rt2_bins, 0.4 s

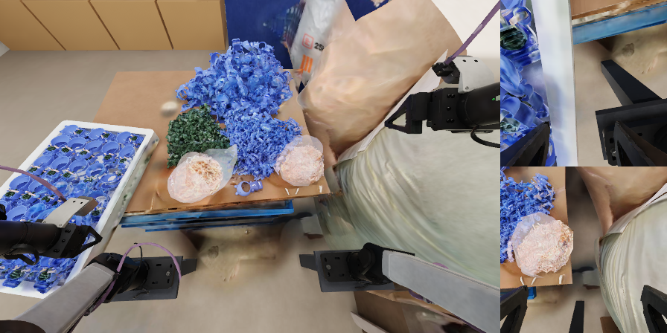R 278 -353 309, 50 1 -87, 0 -100 -2, 90. L 91 430 94, 5 -5 -100, -18 -98 4, 50. Camera 51 3 556, 47 -3 -88, -3 -100 1

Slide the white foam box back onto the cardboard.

0 128 128 128 128 128 128 0 130 128 111 127 128 128 112
